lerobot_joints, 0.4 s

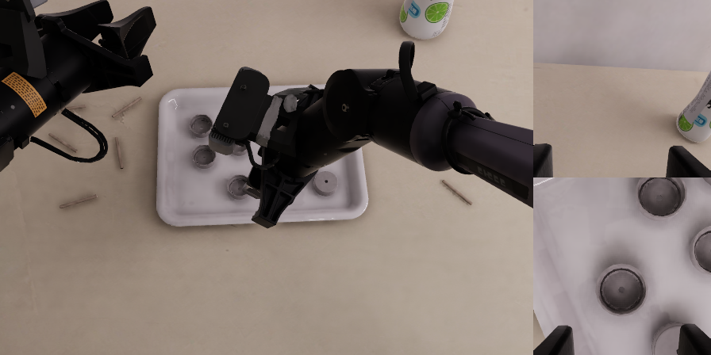R joints 38 115 -69 29 34 -57, 305 1 73, 12 40 -91, 95 -30 -1, 43. L joints -22 83 -37 17 -27 -31, 386 143 228, 85 -45 -25, -37 -87 32, 51. Camera 6 -1 696, 42 -1 -91, 4 -100 3
{"right_j1.pos": 38.2, "right_j2.pos": 115.3, "right_j3.pos": -69.1, "right_j4.pos": 28.7, "right_j5.pos": 34.4, "right_j6.pos": -57.2, "right_grip.pos": 43, "left_j1.pos": -21.6, "left_j2.pos": 82.6, "left_j3.pos": -37.3, "left_j4.pos": 16.9, "left_j5.pos": -26.9, "left_j6.pos": -30.8, "left_grip.pos": 51}

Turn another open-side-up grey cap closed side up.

{"right_j1.pos": 37.7, "right_j2.pos": 120.0, "right_j3.pos": -72.1, "right_j4.pos": 35.1, "right_j5.pos": 35.1, "right_j6.pos": -67.3, "right_grip.pos": 44, "left_j1.pos": -20.6, "left_j2.pos": 80.6, "left_j3.pos": -36.0, "left_j4.pos": 16.9, "left_j5.pos": -29.7, "left_j6.pos": -32.0, "left_grip.pos": 52}
